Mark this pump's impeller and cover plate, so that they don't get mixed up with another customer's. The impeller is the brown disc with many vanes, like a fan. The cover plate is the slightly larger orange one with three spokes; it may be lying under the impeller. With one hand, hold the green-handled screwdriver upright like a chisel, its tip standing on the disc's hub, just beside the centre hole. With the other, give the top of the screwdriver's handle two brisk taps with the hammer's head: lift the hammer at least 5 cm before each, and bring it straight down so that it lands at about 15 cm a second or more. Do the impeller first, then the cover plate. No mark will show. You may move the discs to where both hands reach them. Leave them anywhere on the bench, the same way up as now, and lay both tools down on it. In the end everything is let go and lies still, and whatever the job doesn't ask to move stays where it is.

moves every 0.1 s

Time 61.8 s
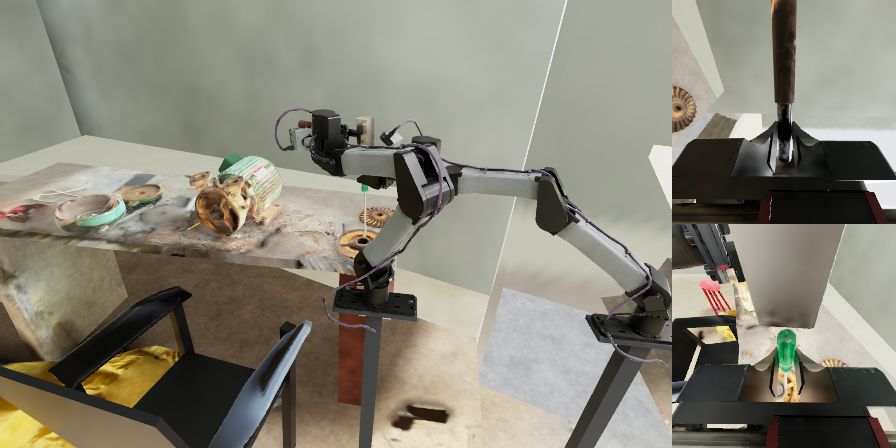C530 R516610510415501552552499585022 L504578520515502599497400503021

R501504500 L504488496505502504490
R501504500 L504488496505502504490
R501504499 L504488496505502504490
R501504499 L504488496505502504490
R501504499 L504488496505502504490
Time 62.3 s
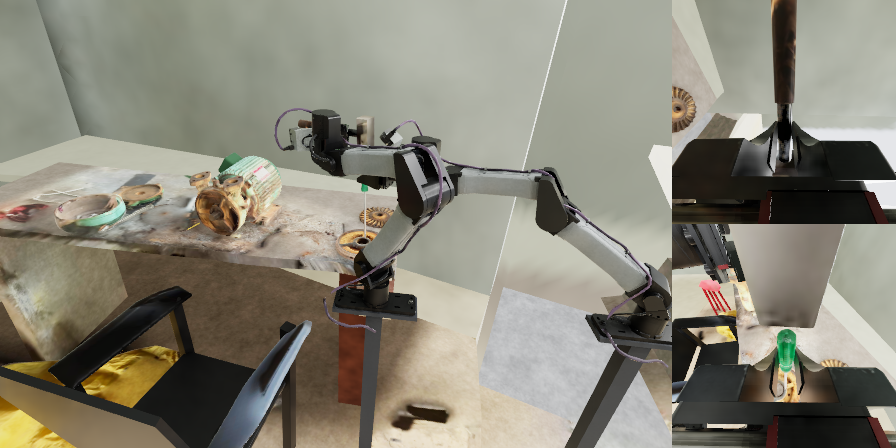C530 R516610510415501552552499585022 L504578520515502599498400502021

R501504499 L504489496505502504490
R501504499 L503490497504502503490
R501504500 L503494498503501502490
R501504500 L502497499
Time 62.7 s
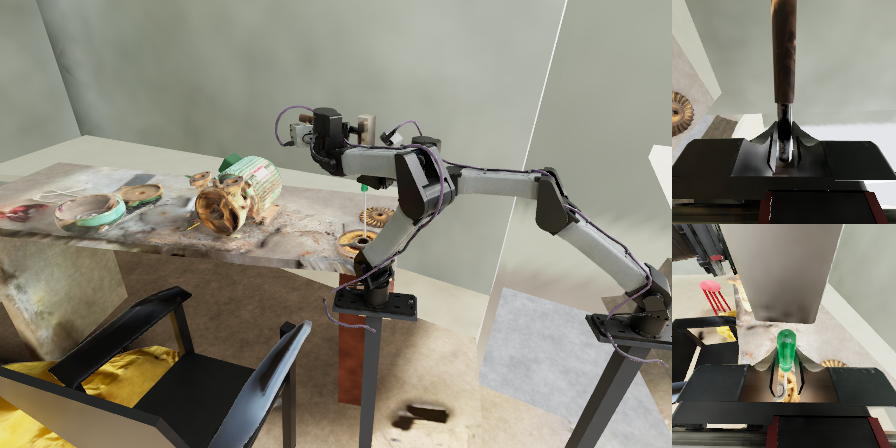C530 R516610510415501552552499585022 L505575519516498599501400498021

R501504499 L501498499
R501504499
R501504500
R501504500498500498490
R501504500
R501504500
R501504499
R501504500
R501504499
R501504499
R501503500 L500489500497500497490
R500501500500500499490 L500478500495500494490
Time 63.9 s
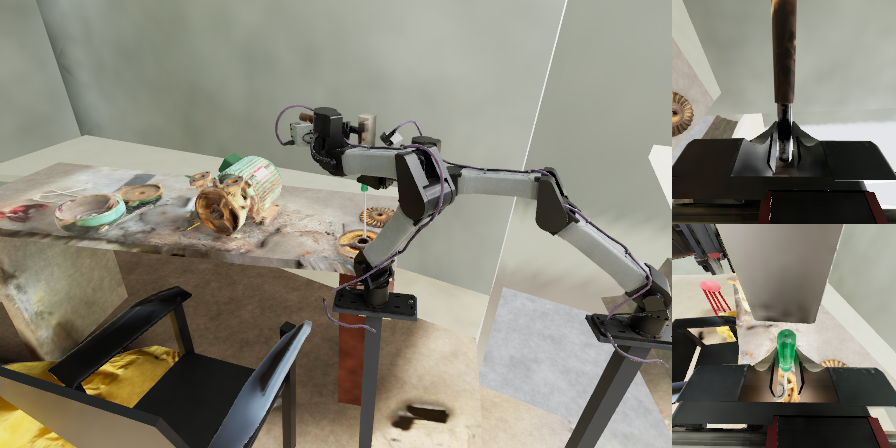C530 R516610510415501552552499585022 L505575519516499599501400498021

L499466501494500492490
L500456500494500491490
L499456501493500491490
L498464503490500489490
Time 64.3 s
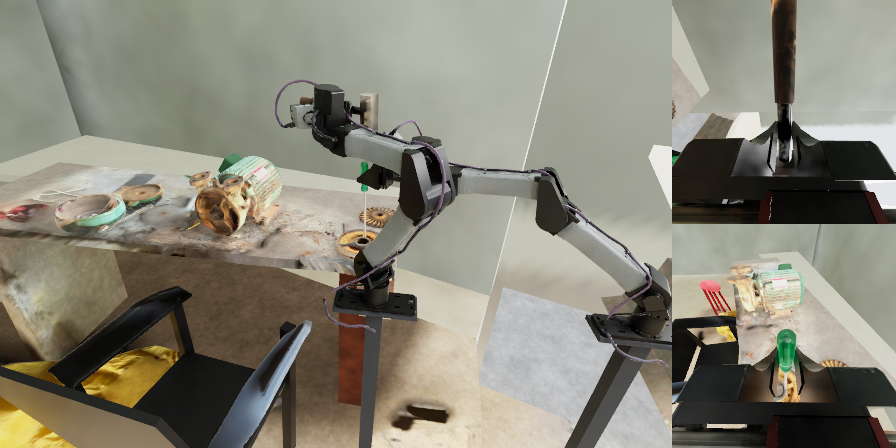C530 R516610510415501552552499585022 L506559518516498599498400499021

L495473506487500486490
L494479507485500485490
L494493507487500487490
L495503506489500489490
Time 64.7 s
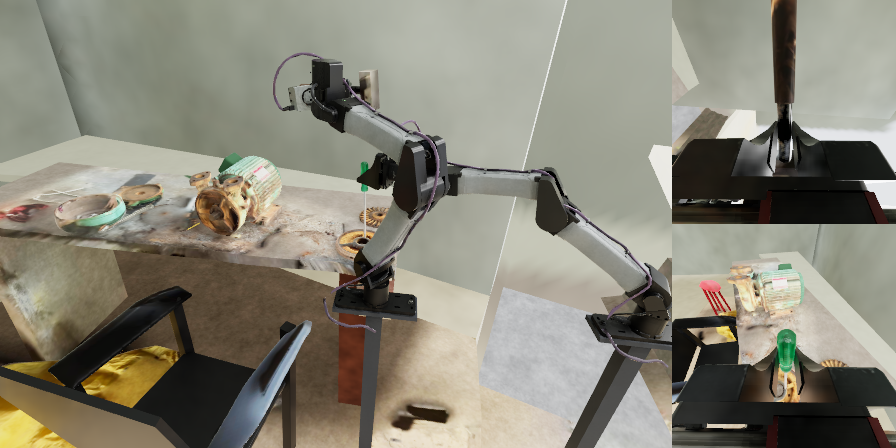C530 R516610510415501552552499585022 L506549519516503599491400504021

L496526505491500491490
L496540505492500493490
L496551505494500495490
L497554504496500496490
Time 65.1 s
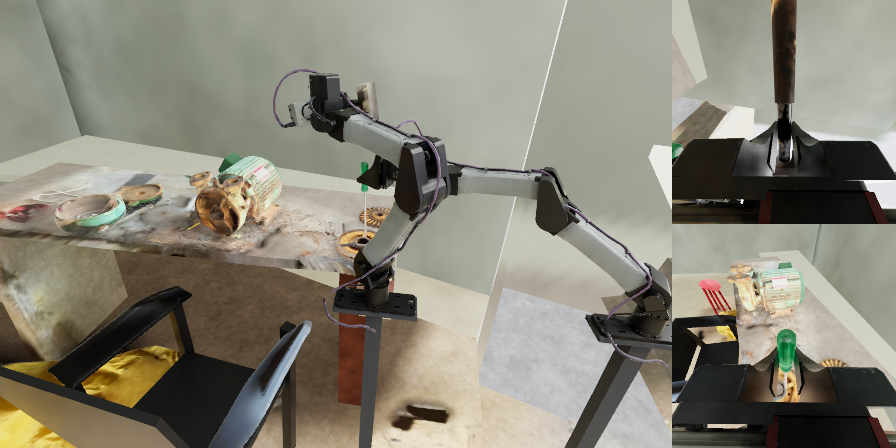C530 R516610510415502552552499585022 L505562520517510598484402512021

L498547503
L500537501502500502490
L501530499509501509490
L502528499514501515490
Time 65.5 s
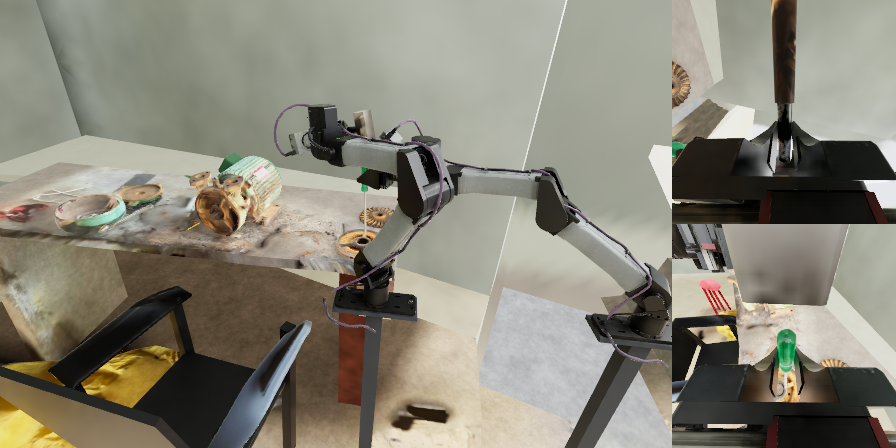C530 R516610510415502552552499585022 L504580520515512598482403514021

L502529499519501520490
L502528500521501524490
L502525500523501527490
L502533501522501530490
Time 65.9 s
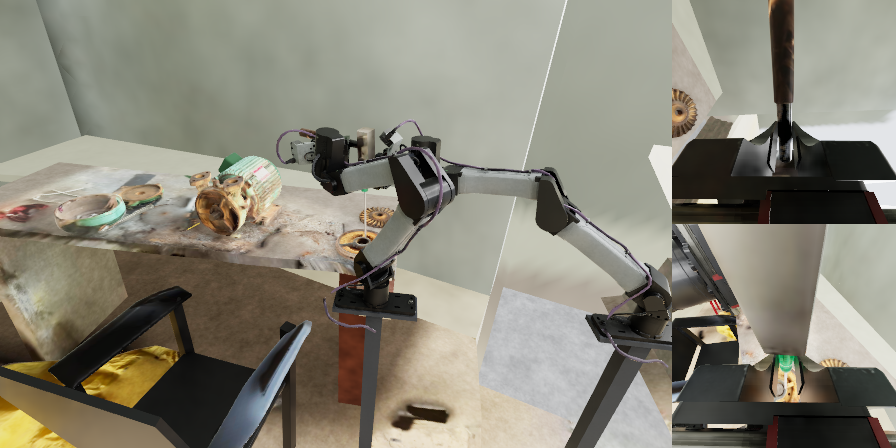C530 R516610510415502552552499585022 L506584518516490598500401490021

L500527504506501515490
L497519506489500501490
L492514511475499487490
L492500511470499481490
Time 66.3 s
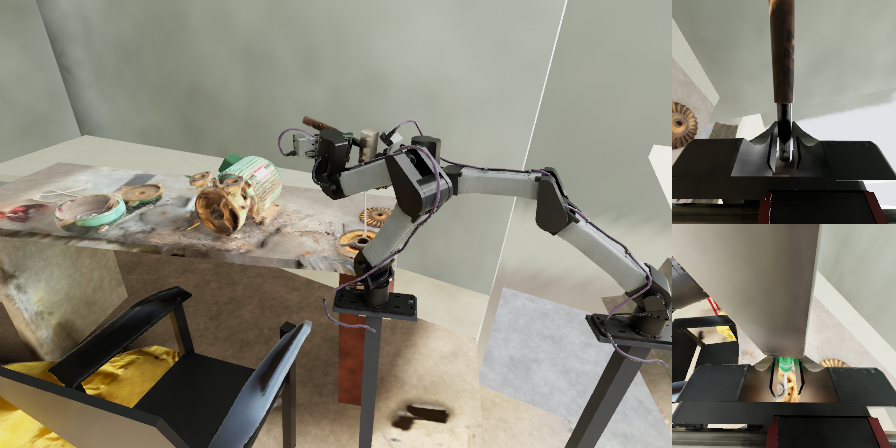C530 R516610510415502553553500585022 L507582518519488597505401487021

L492484509472498478490
L493471506476498478490
L496465503482498484490
L496465502487497488490
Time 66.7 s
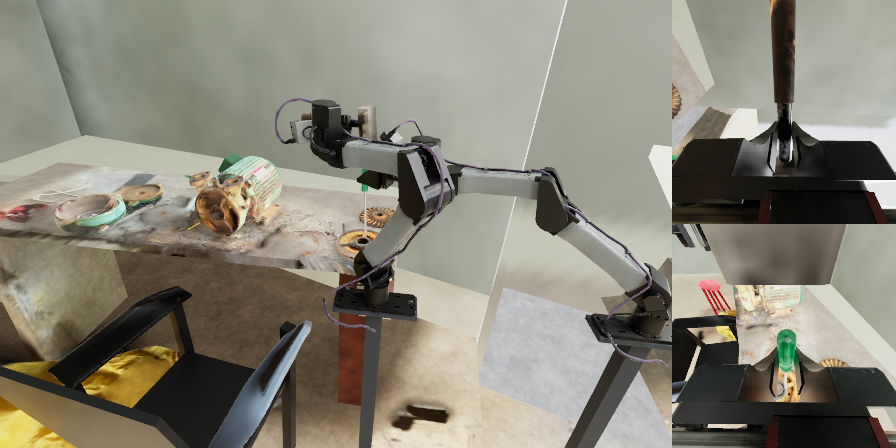C530 R516610510415502553553500585022 L506570519519502598492400503021

L496467502489497491490
L495468504491498492490
L494482506491498493490
L493497507492498493490
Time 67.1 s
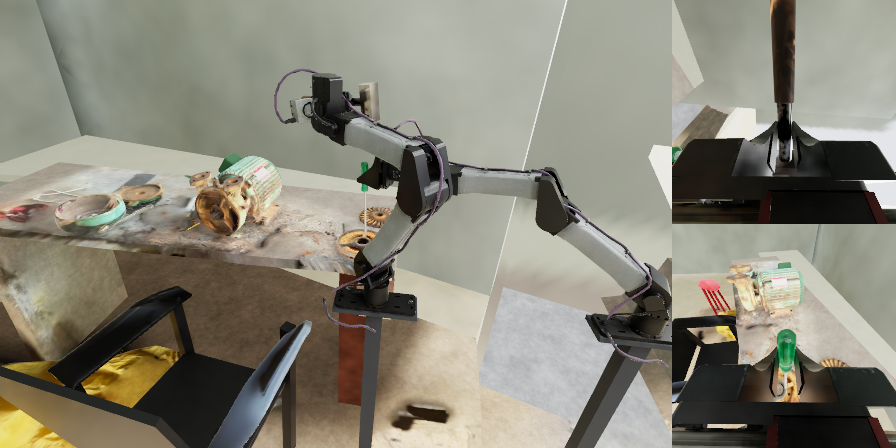C530 R516610510415502553553499585022 L507557518518503598491401505021

L493524507492498493490
L493542507492499493490
L493554507493499494490
L495556506495499495490
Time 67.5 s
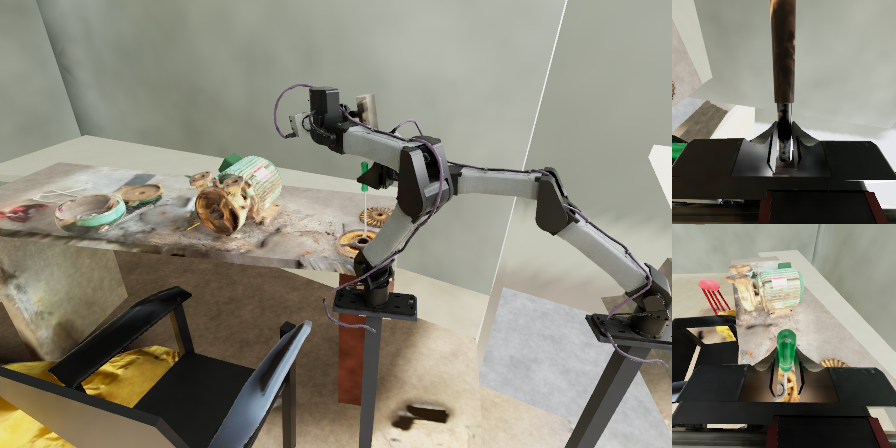C530 R516610510415502553553499585022 L505570519518509598484402512021

L497547503503499504490
L500536500511499512490
L502528499518500520490
L502524499522501525490
